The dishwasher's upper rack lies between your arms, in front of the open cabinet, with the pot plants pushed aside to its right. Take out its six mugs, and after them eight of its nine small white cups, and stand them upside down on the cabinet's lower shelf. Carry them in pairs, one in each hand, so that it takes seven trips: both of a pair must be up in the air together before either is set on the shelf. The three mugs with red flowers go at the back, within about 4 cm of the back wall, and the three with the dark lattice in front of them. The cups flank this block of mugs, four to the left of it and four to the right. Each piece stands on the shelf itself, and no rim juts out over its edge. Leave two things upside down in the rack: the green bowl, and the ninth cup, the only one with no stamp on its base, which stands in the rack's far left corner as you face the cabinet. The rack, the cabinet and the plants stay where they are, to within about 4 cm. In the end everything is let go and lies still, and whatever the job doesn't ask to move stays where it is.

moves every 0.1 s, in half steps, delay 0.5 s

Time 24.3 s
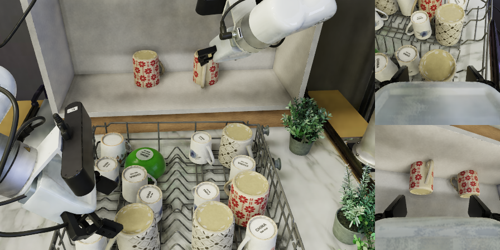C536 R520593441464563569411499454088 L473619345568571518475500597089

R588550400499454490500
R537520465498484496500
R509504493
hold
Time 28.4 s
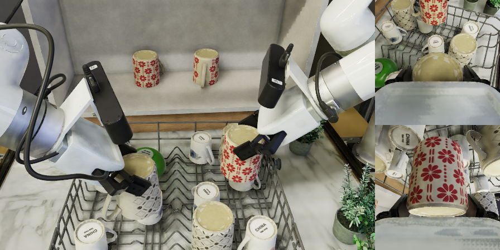C536 R527607381431570520473501404080 L483605354565571527462499592080

R458512737504572504490
R486516692504558502490
R497512618502536502490
R498506544500512500490
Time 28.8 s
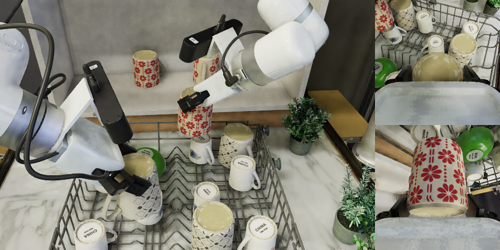C536 R504603420448567553428501430080 L483605354565571527462499592080

R499500508
hold
hold
hold
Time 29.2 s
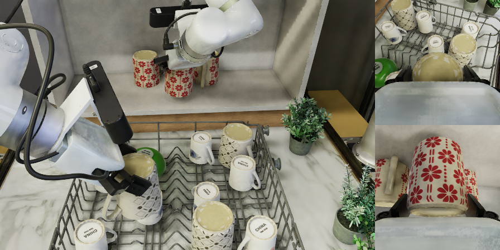C536 R497606464478564573404500471080 L483605354565571527462499592080

R498508502500502500506
R498516502
R500522500
R500520500
R500514500500500500514
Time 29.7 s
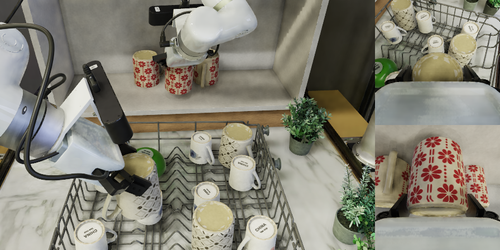C536 R497606468480564574403500474080 L483605354565571527462499592080

R500506500500500500509
R502502502500500500507
hold
hold
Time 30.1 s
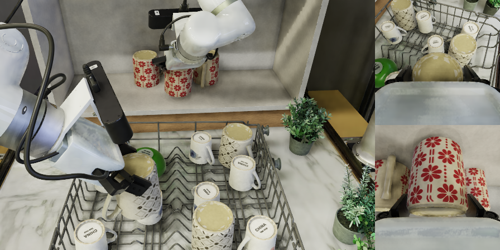C536 R496609468480564574403500475080 L483605354565571527462499592080

hold
hold
R503498488502502500500
R504496476502504500500
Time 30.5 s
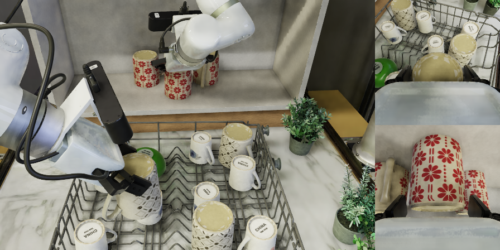C536 R496610468480564574403499475088 L483605354565571527462499592080

R503496468502504500500
R503494472504504500500
R503494470502504500500
R503496470502504500500
R500496482
R502498480502502500475
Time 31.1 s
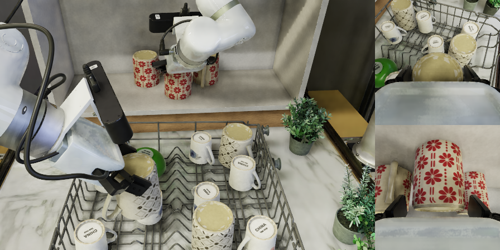C536 R497610465482563575403500477088 L483605354565571527462499592080

R504496476502506500475
R503496468502504500481
R499498494502502500478
R496500518502502500482
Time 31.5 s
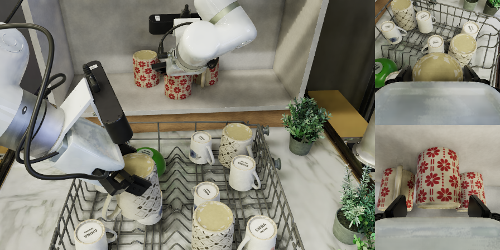C536 R498608460484562577402500480088 L483605354565571527462499592080

R495502530502504500487
R495502528502504500500
R497502530
R497502530502504500500
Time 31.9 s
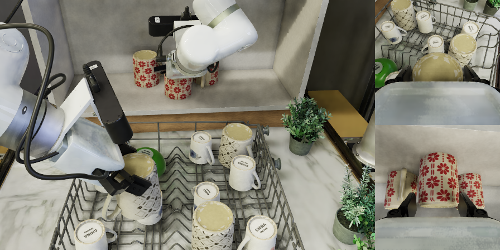C536 R499608456486561578401500483061 L483605354565571527462499592080

R498500526
R498502526500504500500
R497502528502504500500
R497504530502504498500
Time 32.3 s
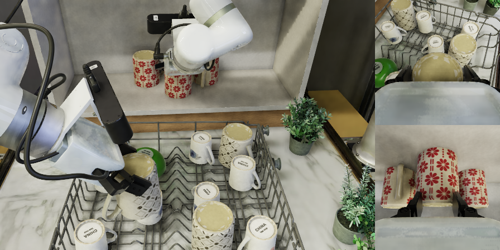C536 R498607461488560579401500485046 L483605354565571527462499592080

R497504528502504498500
R497502530502506500500
R497502530
R498502526
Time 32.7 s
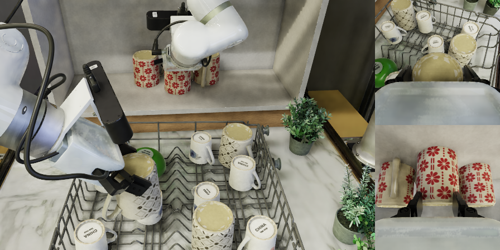C536 R497607466490559580401499488046 L483605354565571527462499592080

R501482484490502499540
R505462444480502498540
R533438443488500503533
R570434460498500502514
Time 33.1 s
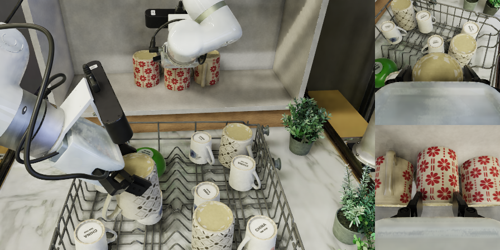C536 R496607472492558581400500491046 L483605354565571527462499592080

R590438464
R588438464
R590438464
R590438464
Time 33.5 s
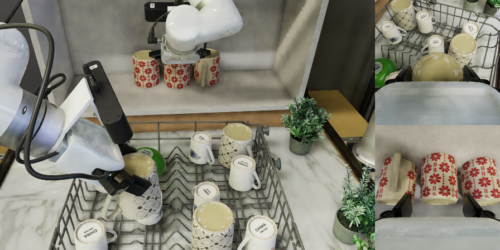C536 R499603468494564577400500492080 L483605354565571527462499592080

R588436464
R588438464
R588438464
R586438464
